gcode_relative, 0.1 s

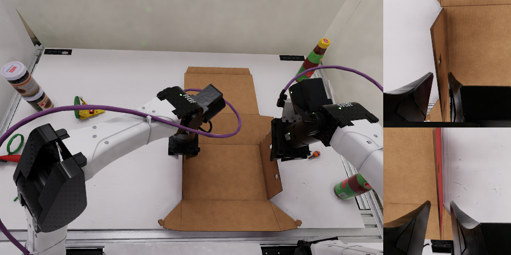R 258 -260 111, 29 5 -96, -2 -100 -6, 29. L 275 3 82, 25 2 -97, -3 -100 -3, 25. Camera -1 5 702, 51 -4 -86, -2 -100 4

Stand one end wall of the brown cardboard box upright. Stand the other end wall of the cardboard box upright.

T1 G91 G1 X0.9 Y0.2 Z-2.7 A0.0 B0.0 C0.0 S30.2
T2 G91 G1 X0.1 Y-0.6 Z-0.2 A0.0 B0.0 C0.0 S24.0
